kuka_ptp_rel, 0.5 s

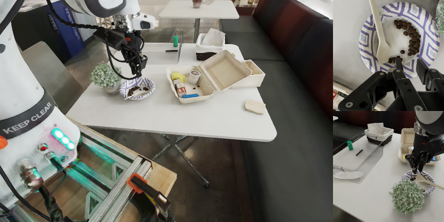R joints 18 12 -12 -158 17 170 4, 381 17 94, 1 1 -100, 26 96 1, 28. Camera -55 -382 433, 62 37 -69, 49 -87 -3

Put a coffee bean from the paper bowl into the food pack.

PTP_REL {A1 0.10, A2 0.10, A3 -0.09, A4 0.15, A5 -0.08, A6 -0.09, A7 0.08}
GRIP(28.2)
